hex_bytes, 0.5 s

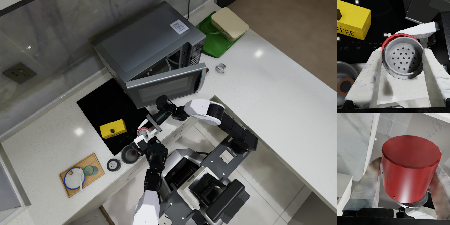R -127 812 190, -74 17 -65, 67 25 -69, 56. L -120 765 164, -41 43 80, 84 -17 52, 47. Camera 926, 0 94 34, 100 0 0

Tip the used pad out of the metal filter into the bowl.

7FF7FB7FF800800800D747F37F4852800AA17FDF7F
